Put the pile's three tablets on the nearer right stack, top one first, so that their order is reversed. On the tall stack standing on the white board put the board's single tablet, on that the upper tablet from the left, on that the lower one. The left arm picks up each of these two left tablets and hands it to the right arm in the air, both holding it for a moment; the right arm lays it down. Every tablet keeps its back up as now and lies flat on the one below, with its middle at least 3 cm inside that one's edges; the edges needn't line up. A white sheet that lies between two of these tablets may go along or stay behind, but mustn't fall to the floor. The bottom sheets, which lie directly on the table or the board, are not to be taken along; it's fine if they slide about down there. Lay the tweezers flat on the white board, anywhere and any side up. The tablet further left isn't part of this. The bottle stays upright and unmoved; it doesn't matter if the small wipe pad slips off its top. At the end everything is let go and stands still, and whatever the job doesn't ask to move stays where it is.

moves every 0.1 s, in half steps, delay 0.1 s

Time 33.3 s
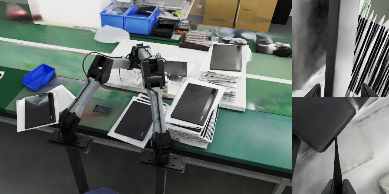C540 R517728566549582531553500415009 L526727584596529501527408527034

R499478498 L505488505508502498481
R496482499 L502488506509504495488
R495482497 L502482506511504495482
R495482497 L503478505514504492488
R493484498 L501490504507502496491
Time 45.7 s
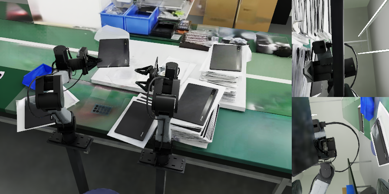C540 R484690517408503539501600492069 L443676527597499524501400492005

R492464486517492502500 L495534483494504502496
R499468498514498498500 L498540494485504500496
R499476498510498499500 L497522497
R500480500508498498500 L497500497518502504496
R500478500508498500500 L498478494535500505496
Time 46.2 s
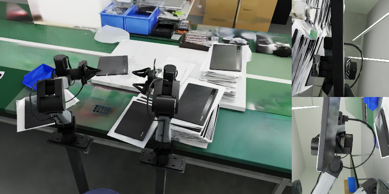C540 R482689514406501535499600495069 L442688524597502523497402521005

R500480500508498500500 L498468494543502507496
R498478499510498499500 L498466494543502507496
R498478499510498497500 L498462494546502508496
R499480498510498497500 L498462494546502508496
R499480498508500498500 L498462494546502508496
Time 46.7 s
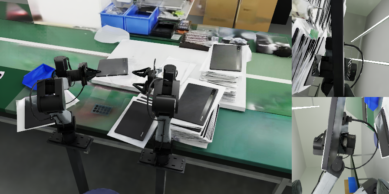C540 R482689514406501535499600494069 L442689524597502524496402522005

R499478498510500497500 L498462494546502508496
R499476498510498499500 L498460494548502508496
R499476498512500499500 L498460494548502508496
R499476498512500499500 L500460494548504508496
R499478498510498497500 L500460494548504508496
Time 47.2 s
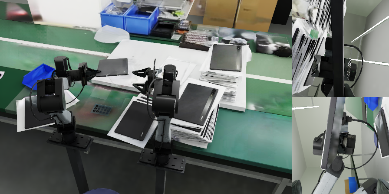C540 R482689514406501535499600494069 L442689524597502524496403522005

R499478498510500497500 L500462492546504508496
R499480498508500498500 L500462492546504508496
R499476498510498497500 L500462492546504508496
R499476498512500499500 L500462492546504508496
R499474498512500499500 L500460494548504508496
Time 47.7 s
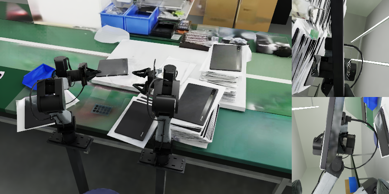C540 R482690514406501535499600493069 L442689524597502524496403523005

R499474498512498499500 L498458494548504508496
R499476498510500497500 L498458494548504508496
R499478498510500497500 L500458494548504508496
R499478498510498497500 L500458494548504508496
R499476498512500499500 L498458494548504508496
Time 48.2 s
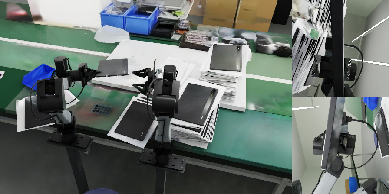C540 R482690514406501535499600493069 L442689524597502524496403523005

R499474498512500499500 L498458494548504508496
R499474498512498499500 L500458494548504508496
R499476498510500497500 L500458494548504508496
R499478498510500497500 L498458494548504508496
R499478498510498497500 L500458494548504508496
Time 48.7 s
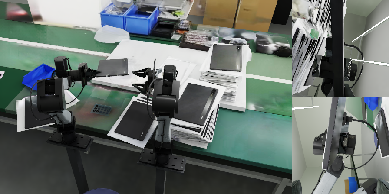C540 R482690514406501535499600493069 L442689524597502524496403523005

R499474498512500499500 L498458494548504508496
R499474498512500499500 L500458494548504508496
R499474498512498499500 L498458494548504508496
R499476498512500499500 L498458494548502508496
R499476498510500497500 L500458494548504508496
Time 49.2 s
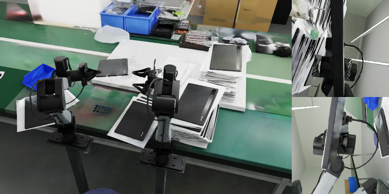C540 R482689514406501535499600494069 L442689524597502524497403522005

R499478498510498497500 L500460494546504508496
R499478498510500497500 L500460492546504508496
R499476498512500499500 L498460492546504508496
R499474498512498499500 L500458494548504508496
R499474498512500499500 L498456494548504508496
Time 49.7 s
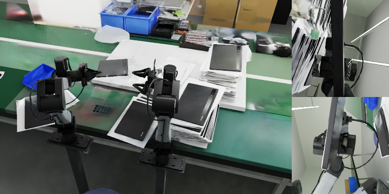C540 R482690514406501535499600494069 L442689524597502524496403523005

R499478498510500497500 L498454494550504507496
R498478499510498497500 L500454494550504507496
R499478498510500497500 L500456494550504507496
R499476498510500499500 L500458492548504508496
R499474498512500499500 L500462492546504508496
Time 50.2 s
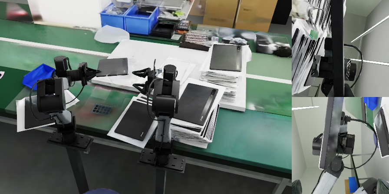C540 R482690514406501535499600493069 L442688525597502524496402521005

R499474498512500499500 L500464492543504507496
R499476498510500497500 L500464492543504507496
R499478498510500497500 L500464492546504508496
R499478498510500497500 L500464492546504508496
R499474498512500499500 L500464492546504508496
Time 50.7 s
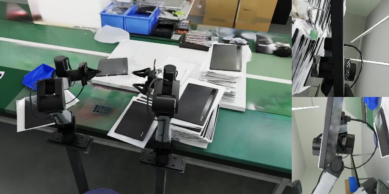C540 R482690514406501535499600493069 L442688525597502524496402522005

R499474498512500499500 L500464492546504508496
R499474498512500499500 L500462492546504508496
R499476498510500499500 L500460492546504508496
R499476498510500497500 L500460492548504508496
R499478498510500497500 L500458492548504508496
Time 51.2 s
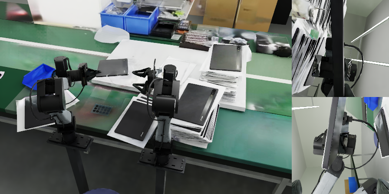C540 R482689514406501535499600494069 L442689524597502524496403523005

R499478498510500497500 L500458494548504508496
R499476498512500499500 L500458494548504508496
R499474498512500499500 L500458492548504508496
R499474498512500499500 L500458492548504508496
R499476498510500497500 L500458492548504508496
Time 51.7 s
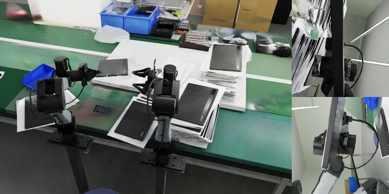C540 R482689514406501535499600494069 L442689524597502524496403523005

R499478498510500497500 L500458492548504508496
R499478498510500497500 L500458494548504508496
R499474498512500499500 L500460492546504508496
R499474498512500499500 L500462494541504508496
R499474498512500499500 L500466494537504507496
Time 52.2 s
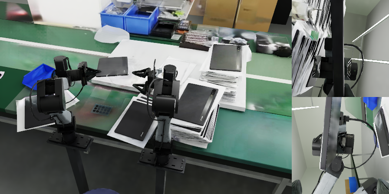C540 R482690514406501535499600493069 L442688524597502524497402517005

R499476498512500499500 L498468494533504506496
R499476498510500497500 L499468496530504504496
R499478498510500497500 L499466496530504504496
R499478498510500497500 L501466496530504504496
R499476498512500499500 L501468496528504505496
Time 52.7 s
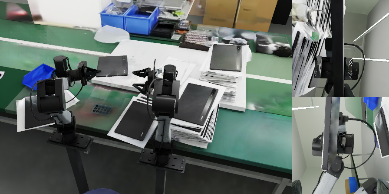C540 R482690514406501535499600493069 L442688524597502524498401514005

R499474498512500499500 L501470496526504503496
R499474498512500499500 L500470494526504503496
R499476498510500497500 L501470496526502503496
R499478498510500497500 L501472496526502503496
R499478498510500497500 L501474496526502503496
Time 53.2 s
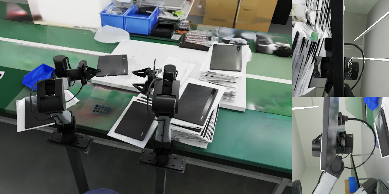C540 R482690514406501535499600493069 L442687524597501524498401513005

R499476498512500499500 L500476494524502504496
R499474498512500499500 L500478494524502504496
R499474498512500499500 L500480494522502504496
R499476498510500497500 L500480494522502504496
R499478498510500497500 L501480496522502504496
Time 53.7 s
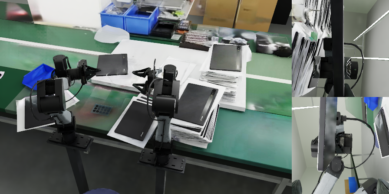C540 R482689514406501535499600494069 L442686524597501524498401513005

R499478498510500497500 L501478496524502504496
R499474498512500499500 L501476496526502505496
R499474498512500499500 L501476496526502505496
R499474498512500499500 L501476496526502505496
R499476498512500499500 L501474496526502505496
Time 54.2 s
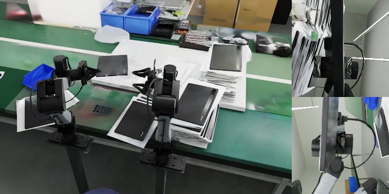C540 R482690514406501535499600493069 L442687524597501524498401514005

R499476498512500497500 L499472496528502505496
R499478498510500497500 L499470498528502505496
R499478498510500497500 L499470498528502505496
R499476498510500499500 L499470498528502505496
R499474498512500499500 L499470498528502505496
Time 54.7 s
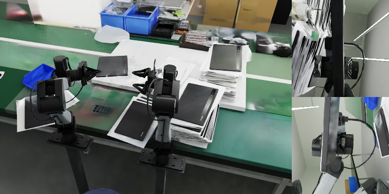C540 R482690514406501535499600493069 L442688524597502524498401515005

R499474498512500499500 L499470498528502505496
R499476498512500497500 L499470498528502505496
R499478498510500497500 L499470498528502505496
R499478498510500497500 L499472498524502504496
R499476498512500499500 L501482498517502502496
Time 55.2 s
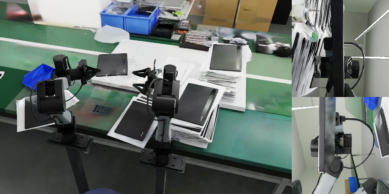C540 R482690514406501535499600493069 L442686524597501524499400508005

R499474498512500499500 L501490498511502501496
R499474498512500499500 L500494500
R499476498510500497500
R499478498510500497500
R499478498510500497500 L499502504
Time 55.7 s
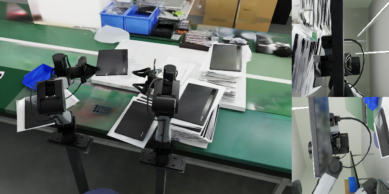C540 R482690514406501535499600494069 L442683523598500522500400500005

R499474498512500499500 L499504504
R499474498512500499500 L499504504
R499474498512500499500 L499504504
R499476498512500499500 L499504504
R499476498510500497500 L499504504
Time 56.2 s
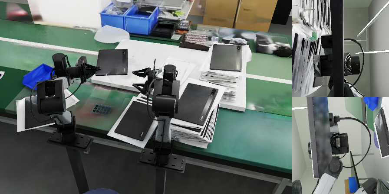C540 R482689514406501535499600494069 L442683523598500522500400500005

R499478498510500497500 L499504504
R499478498510500497500 L499504504
R499476498512500499500 L499504504
R499474498512500499500 L499504502
R499474498512500499500 L501504502
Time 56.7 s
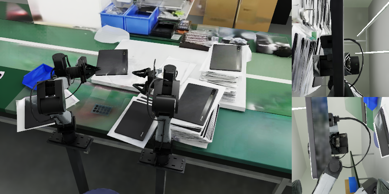C540 R482690514406501535499600493069 L442683523598500522500400501005

R499476498510500497500 L501504502
R499478498510500497500 L501504502
R499478498510500497500
R499476498512500499500
R499474498512500499500
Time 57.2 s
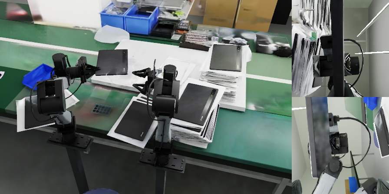C540 R482690514406501535499600493069 L442683523598500522500400501005

R499474498512500499500
R499476498510500499500
R499478498510500497500
R499478498510500497500
R499478498510500497500
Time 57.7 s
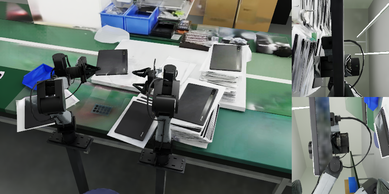C540 R482689514406501535499600494069 L442683524597500522500400502005

R499476498512500499500
R499476498512500499500
R499476498512500499500
R499478498510500497500
R499478498510500497500
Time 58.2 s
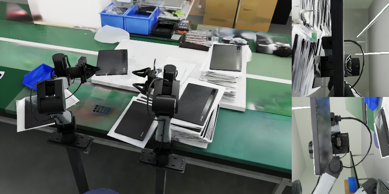C540 R482689514406501535499600494069 L442684524597500523500400502005

R499480498508500498500
R499476498510500499500
R499476498512500499500
R499476498512500499500
R499478498510500497500
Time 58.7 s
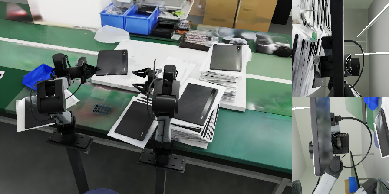C540 R482689514406501535499600494069 L442684523597500523500400502005

R499478498510500497500
R499480498508500498500
R499478498510500497500
R499476498512500499500
R499476498512500499500
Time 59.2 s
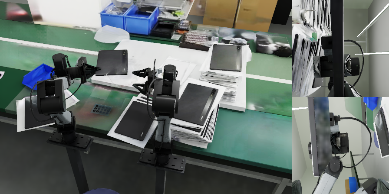C540 R482690514406501535499600493069 L442684523597500523500400502005

R499474498512500499500
R499478498510500497500
R499478498510500497500
R499478498510500497500
R499476498512500499500
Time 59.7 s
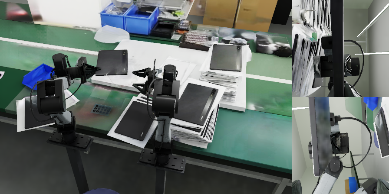C540 R482690514406501535499600493069 L442684523597500523500400502005

R481458513512502497489
R464442528511506495489
R448444539509504494482
R445454544507506494488
R447470533505504497481
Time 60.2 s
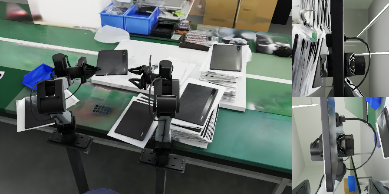C540 R476685517406502533500600495050 L442684523597500523500400502005

R445480525504500499487
R465480516506502500476
R483474513511502501482
R497468511513504501490
R498472507509502502500
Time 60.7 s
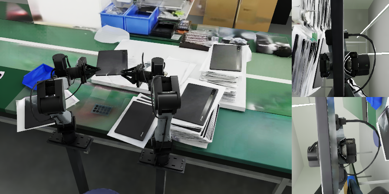C540 R468685520405503532501600493018 L442684524597500523500400502005

R498472507508502500500
R497472505508502500500
R498472501508502500482
R499474496510500499482
R500482494506500498495 L499496498
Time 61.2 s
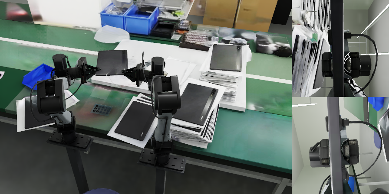C540 R468684521406502533501600495005 L442684524597500523500400503005

R500484494504500499495 L499494498
R500486494502500499495 L499494498
R501486496 L499494498
R500454494518502499495 L500496500500500500496
R502420491537502500495 L500498500496500499496
R510392506554514500495 L501518504479498497521
R516364523570526500495 L502536508463496493521
R543344577579552502495 L501546512455494493540
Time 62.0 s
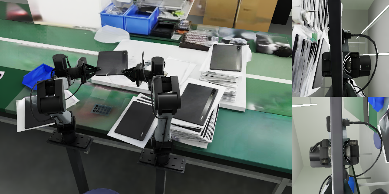C540 R469684521406503534501600495005 L442684524597500523500400503017

R569318626587574501495 L500558515446492492526
R600300656590590503495 L475548530467480494514
R627296667588602505495 L454536543491468498500
R652298650583608507495 L435532551505458503500
R663292630581608507495 L427530553510456506500
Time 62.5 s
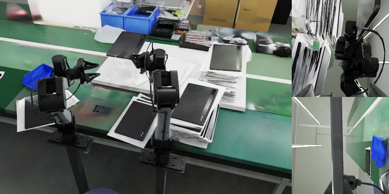C540 R481675547429497570504600508005 L438686528595501532500400503050

R671288605581608507495 L419546553495458505500
R679280587580608505495 L414564556479460506500
R688282559578608506495 L398576560468462504500
R693284540576606505495 L386574562464464505500
R697296516572606506495 L381574544462466504495
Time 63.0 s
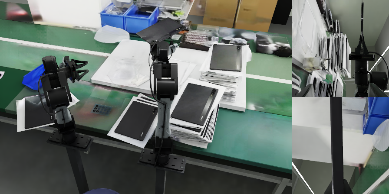C540 R512670575483491598511599511005 L421690540582504557509401495050

R696308499568606505495 L384578523461470502495
R691326478564606506495 L392574498462474498495
R683340464557604505495 L398566482464478495500
R674360445553602506495 L396560466465478493500
R666376433548602508495 L395554456467476492500
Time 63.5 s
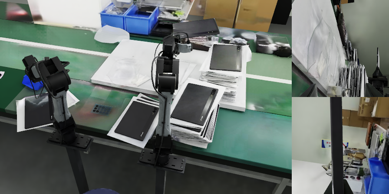C540 R551668583550485586515599509005 L390697549564519575522403506044

R651396422543600507495 L397562439469472492500
R641412417537598509495 L404568426468470490500
R617426417535584507495 L417584406467466486495
R598434424531574506495 L425596392466462482495
R564448437527552501495 L435598374465460478500
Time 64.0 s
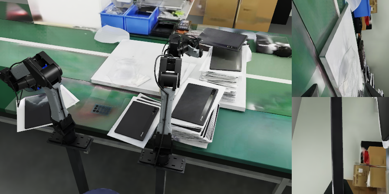C540 R577673575589487544512599504005 L363707537541531586529406520039

R539460452522536498495 L445602366467460476500
R516470467519520495495 L464598357469462471500
R504474478519510493495 L481592352473464470500
R494466487519500493495 L505586348477466467500
R490460492518496491495 L523578347482468465500
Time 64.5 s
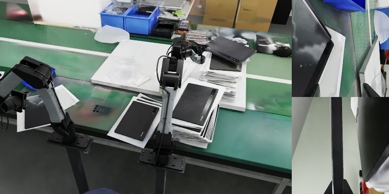C540 R584680570595489528511599505005 L343723509510545589525412541039

R493478496511496495495 L545570349489466459500
R496498499508498498495 L558562354497464457500
R496522501500500500495 L571548392507468455495
R499534502497502503495 L577532432513476455495
R498510501500500500518 L569522479516488459500
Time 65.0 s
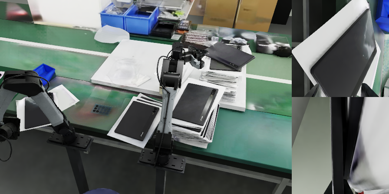C540 R584687570596490528509600503005 L341735479488552585511416553036

R496502501498500501518 L558518507517496464500
R497498497500504500537 L551508521519498464500
R498494492502506499524 L550502524519496464500
R472490481502506499513 L545490523517496464500
R443488474 L543482522518496466500
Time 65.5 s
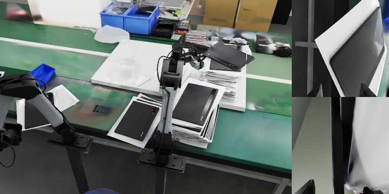C540 R584687569596490526509599504045 L343739476487553584510416554035

R421492476 L544482524517494464500
R409476479500496500500 L544482524517494464500
R439454481506498498500 L544482524517494464500
R468452482506500498500 L544482524519494464500
R497454488508502498500 L544482524519494464500
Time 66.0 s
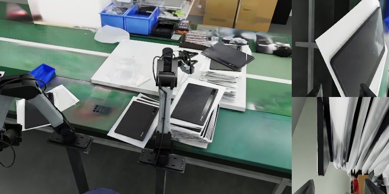C540 R570693568595492529508600500045 L343739476487553584510416554035

R506462492 L543482522518496466500
R506464492 L543482522518496466500
R506464492 L543482522518496466500
R506464492 L541482522518496466500
R504464493 L541484522518496466500
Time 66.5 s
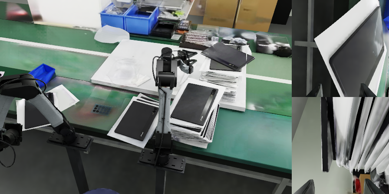C540 R570693568595491529509600501045 L343739476487552584509416554035

R504464493 L541484522518496466500
R505466495 L541484520518496466500
R503466495 L541484520518496466500
R501472496 L541484520516496467500
R499478498 L541484520516496469500
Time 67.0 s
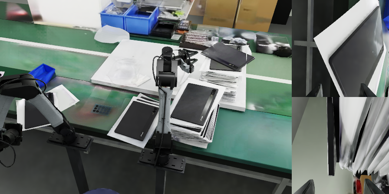C540 R570691567596491528509600501045 L343739476487552584509416553035

R500482500 L541484520516496469500
R500482500 L541484520516496469500
R500482500 L541484520516496469500
R500482500 L541484520516496469500
R500482500 L536484519516496469500
R500484500 L529484517514496474500
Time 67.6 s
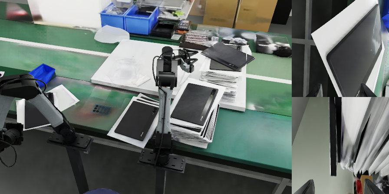C540 R570690567596491528509600502045 L345739477489551585506415552035

R499488498 L524486512513496478500
R499494498 L520488511511496480500
L519490509510496483500
L517490510510496483500
R501504502 L517490510510496483500
